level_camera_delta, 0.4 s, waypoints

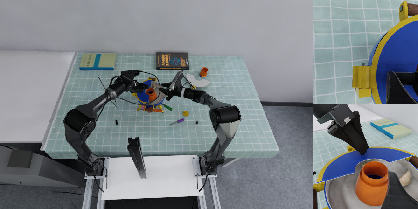R 45 765 585, -84 28 46, 47 -2 88, 29. L -86 783 585, 23 85 48, 97 -22 -9, 24. Camera 968, 1 85 52, 100 -2 0

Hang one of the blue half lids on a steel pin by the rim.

R499499499500501500499 L506508500502499521476
